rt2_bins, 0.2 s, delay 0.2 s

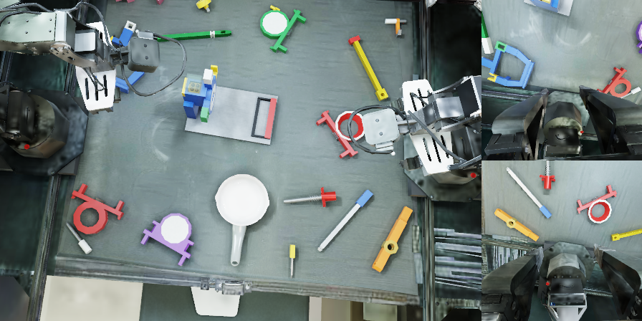R -43 -278 268, -3 14 -99, 97 23 1, 63. L 37 247 246, 4 -8 -100, -98 -20 -2, 38. Camera -272 -11 1031, 23 1 -97, 7 -100 0

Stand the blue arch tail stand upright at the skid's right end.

0 128 128 128 128 128 128 0 169 126 108 136 125 172 106
